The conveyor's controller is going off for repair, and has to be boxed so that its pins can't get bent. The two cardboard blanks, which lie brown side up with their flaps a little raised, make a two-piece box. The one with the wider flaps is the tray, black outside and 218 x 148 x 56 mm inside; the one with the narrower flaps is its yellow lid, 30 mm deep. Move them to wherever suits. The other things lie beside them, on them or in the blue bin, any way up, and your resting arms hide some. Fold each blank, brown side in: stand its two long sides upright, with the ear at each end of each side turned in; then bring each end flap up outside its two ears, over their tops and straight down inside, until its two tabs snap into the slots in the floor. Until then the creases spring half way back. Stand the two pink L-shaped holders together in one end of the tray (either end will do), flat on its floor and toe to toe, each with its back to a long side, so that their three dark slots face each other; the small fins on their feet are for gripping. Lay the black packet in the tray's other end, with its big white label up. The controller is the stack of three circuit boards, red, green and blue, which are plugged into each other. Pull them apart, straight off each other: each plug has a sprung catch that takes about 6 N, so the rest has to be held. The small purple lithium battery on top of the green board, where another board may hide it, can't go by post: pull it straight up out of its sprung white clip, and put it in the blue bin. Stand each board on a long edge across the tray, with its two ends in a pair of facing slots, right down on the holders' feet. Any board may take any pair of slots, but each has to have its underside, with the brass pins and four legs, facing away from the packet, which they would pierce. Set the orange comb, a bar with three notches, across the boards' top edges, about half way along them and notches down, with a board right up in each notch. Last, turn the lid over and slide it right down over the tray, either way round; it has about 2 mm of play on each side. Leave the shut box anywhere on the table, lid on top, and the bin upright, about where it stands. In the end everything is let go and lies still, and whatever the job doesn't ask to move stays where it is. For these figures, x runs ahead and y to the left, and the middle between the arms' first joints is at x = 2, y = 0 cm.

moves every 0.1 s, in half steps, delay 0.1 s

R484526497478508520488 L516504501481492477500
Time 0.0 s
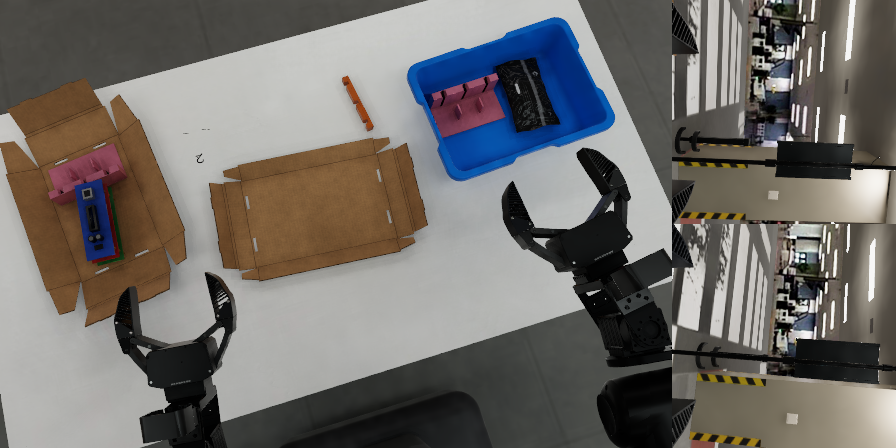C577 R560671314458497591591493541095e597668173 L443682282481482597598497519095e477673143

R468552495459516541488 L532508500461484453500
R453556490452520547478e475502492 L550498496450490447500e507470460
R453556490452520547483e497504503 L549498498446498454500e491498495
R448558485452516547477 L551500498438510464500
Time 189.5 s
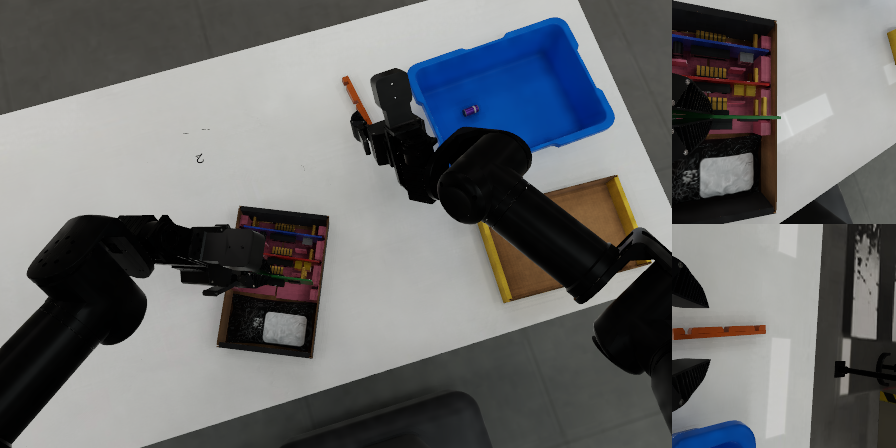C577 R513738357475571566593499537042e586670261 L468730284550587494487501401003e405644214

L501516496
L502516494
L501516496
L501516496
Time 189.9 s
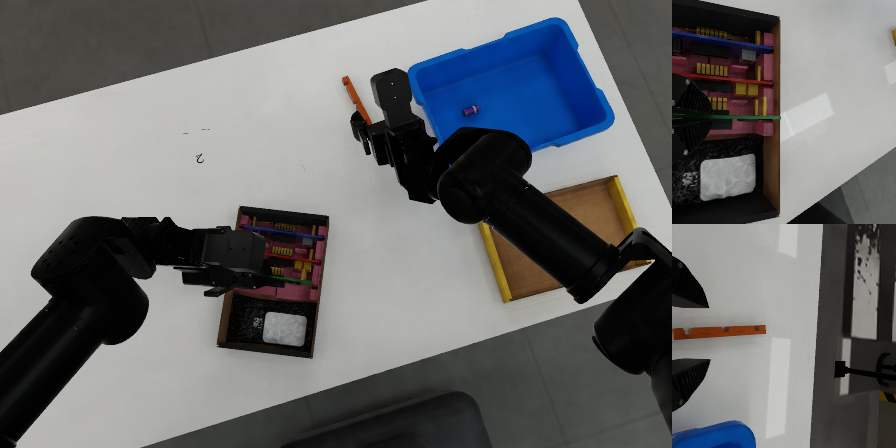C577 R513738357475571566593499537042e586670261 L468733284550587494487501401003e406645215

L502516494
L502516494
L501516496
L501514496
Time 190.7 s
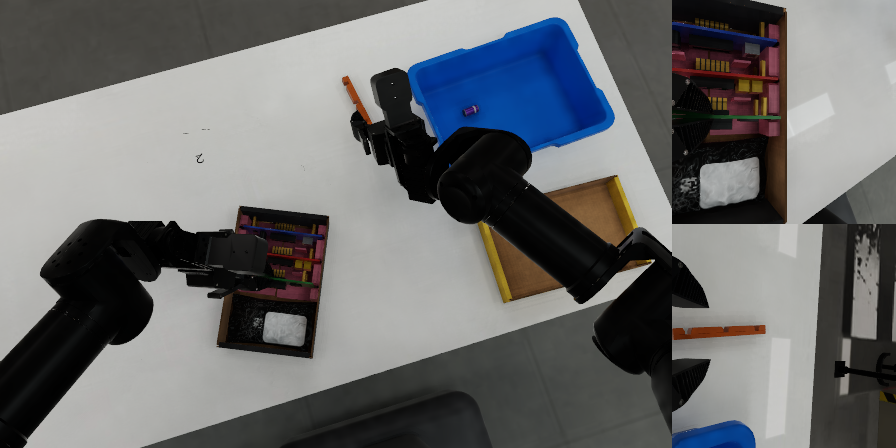C577 R513738357475571566593499537042e586670261 L469738284550587494487501401003e408647216

L501516496
L502516494
L502516494
L501516496
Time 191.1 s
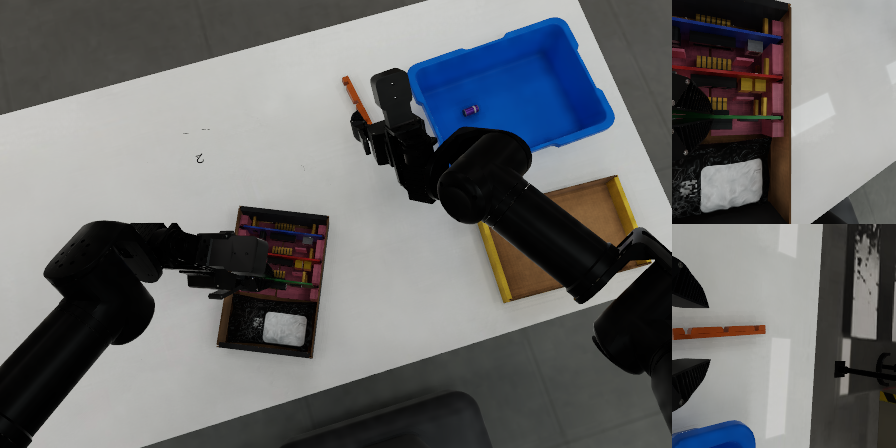C577 R513738357475571566593499537042e586670261 L468741284550587494487501401003e409648216

L501514496
L501510496
L502506494
L502504494
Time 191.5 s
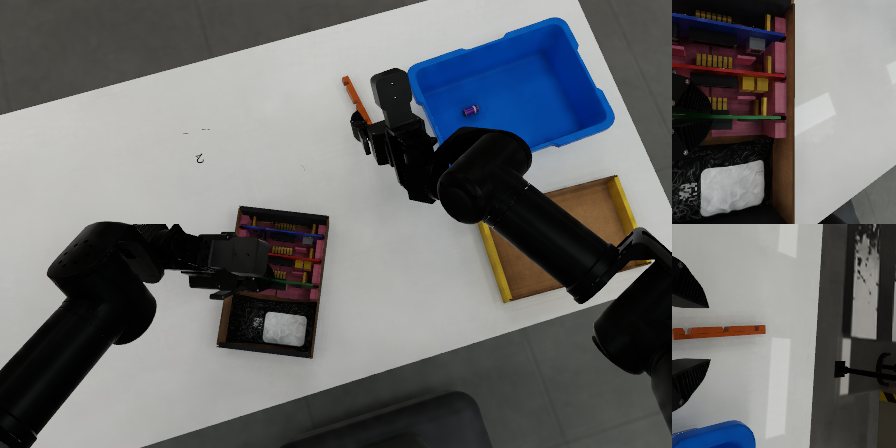C577 R513738357475571566593499537042e586670261 L468742284550587494487501401003e409649216

L501504496
L501504496
L502504494
L500500500
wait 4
R496524511499496502494 L500500500500500500514
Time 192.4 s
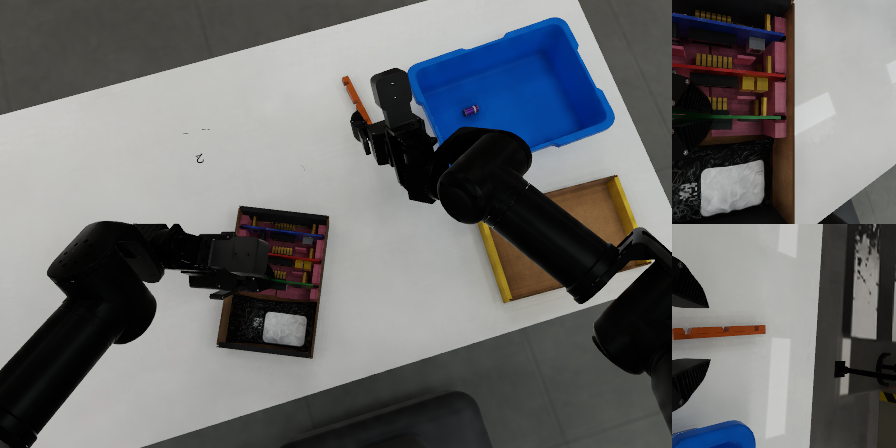C577 R513738357475571566593499537042e585669261 L468742284550587494487501401003e409649216

R492550523499494502494 L500500500500500500508
R493558521498494499493 L500500500500500500505
R492550516
R496532511 L498484499
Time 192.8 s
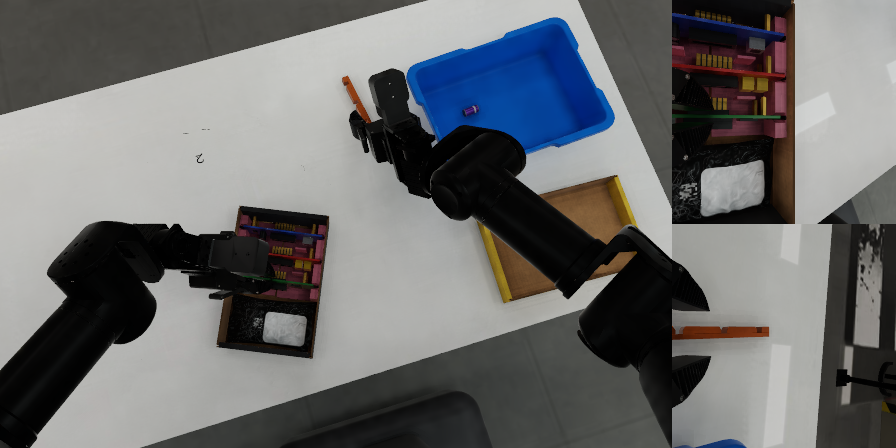C577 R512747361471571565591501540035e580669263 L468742284550587494487501401009e409649216

R497520503 L498470499
R495510503 L495464503
R495506503 L494470504
R496506501 L494476504
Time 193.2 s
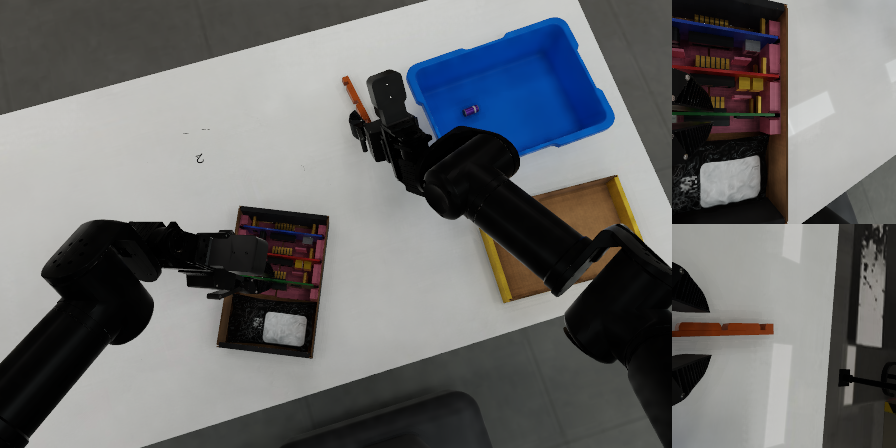C577 R511750362471571565592500540035e577668264 L468737283550587493486500401009e408647215

R496506501 L495480503
R496506501 L497480503
R496504501 L495482503
R496504499e499492508 L494480504
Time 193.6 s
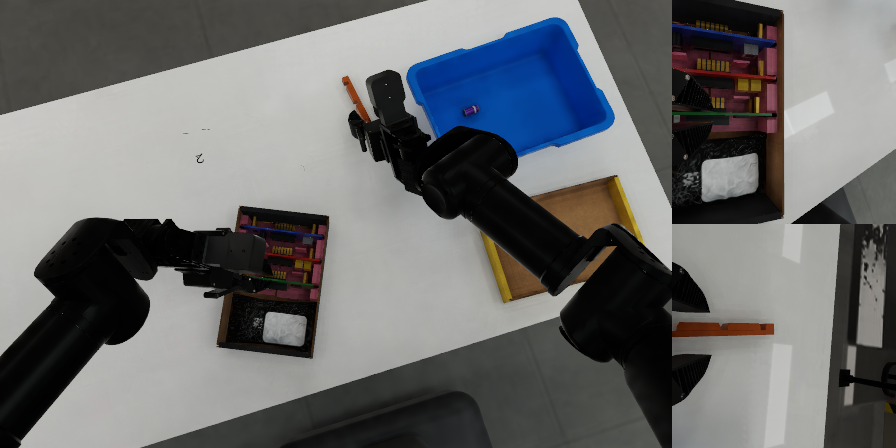C577 R512751363472571565592500540035e576668264 L468734283550586493486500401009e406646215

R496502499e501492509 L495484503
R503502503 L497490503
R504502501 L497496501
L497496501
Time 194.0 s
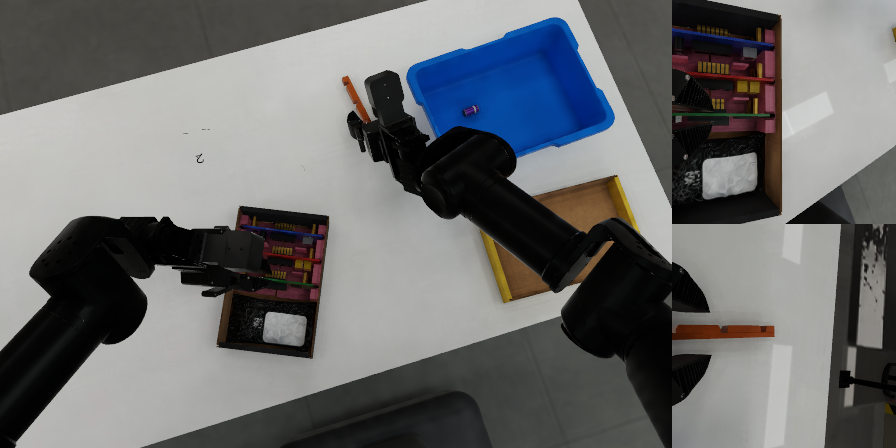C577 R511751363471571565592500540035e575667265 L468732284550587493486500401009e406645215

L497496501
L497496503
L497498503
hold
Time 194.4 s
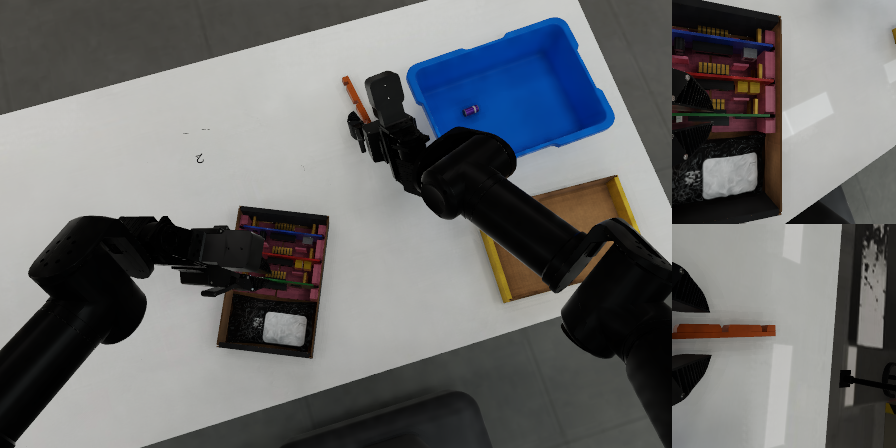C577 R511751362471571564592500540035e575667265 L468732284550587494486501401009e406645215

hold
hold
R499498502500500500466
R499500502500500500466
